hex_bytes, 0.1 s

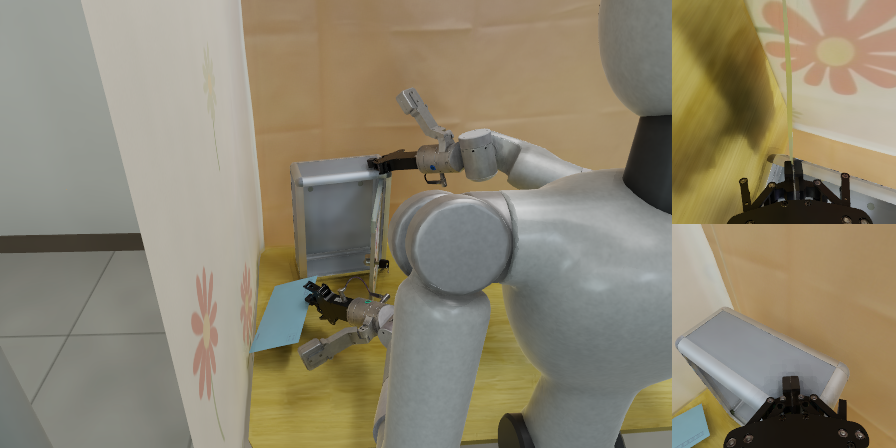R 80 507 1007, -72 36 60, 64 0 77, 0. L -53 729 808, -68 35 65, -37 -92 11, 1. Camera 804, 0 55 83, 100 0 0

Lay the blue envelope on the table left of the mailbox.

800800800800800800FFF8107FE82380780E79EFFF
